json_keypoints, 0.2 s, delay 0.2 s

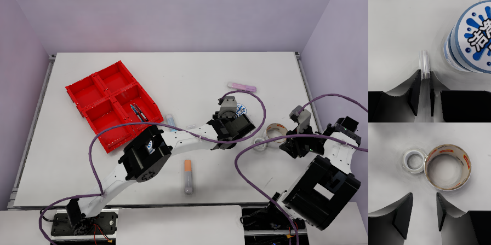R 235 -371 91, 60 51 -62, 64 -77 -1, 33. L 347 -169 17, 81 -4 -59, -4 -100 1, 14. Camera -180 -4 953, 50 -2 -86, -3 -100 1
{"right": {"points": [163.1, -431.9, 165.7, 218.1, -350.8, 91.6, 252.0, -391.3, 91.2]}, "left": {"points": [250.4, -163.5, 87.6, 346.3, -185.5, 16.9, 347.8, -151.6, 16.5]}}

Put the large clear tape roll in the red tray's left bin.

{"right": {"points": [163.0, -431.8, 165.8, 218.4, -351.1, 91.6, 251.7, -391.0, 91.3]}, "left": {"points": [251.2, -165.3, 97.2, 347.8, -179.0, 26.7, 348.5, -159.0, 26.6]}}
